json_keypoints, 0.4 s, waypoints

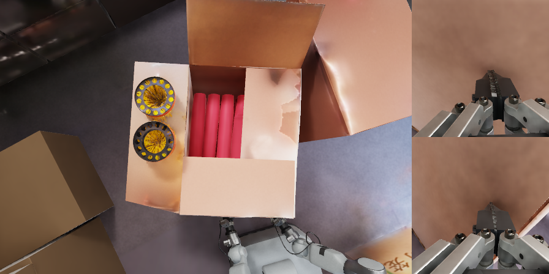R 344 -27 360, 87 30 -38, 43 -84 32, 0. L 421 240 379, 92 3 -39, 20 -90 40, 0. Camera 723 268 1794, 8 -2 -100, -24 -97 0
{"right": {"points": [239.5, -63.4, 405.6, 340.1, -18.4, 357.1, 348.7, -35.3, 363.5]}, "left": {"points": [310.2, 236.3, 425.0, 422.8, 231.0, 382.7, 418.9, 248.9, 374.7]}}

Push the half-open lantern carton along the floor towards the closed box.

{"right": {"points": [264.7, -92.1, 407.3, 369.2, -54.4, 360.8, 376.6, -71.5, 367.9]}, "left": {"points": [328.6, 212.0, 440.9, 443.0, 202.2, 404.7, 440.1, 220.1, 396.2]}}
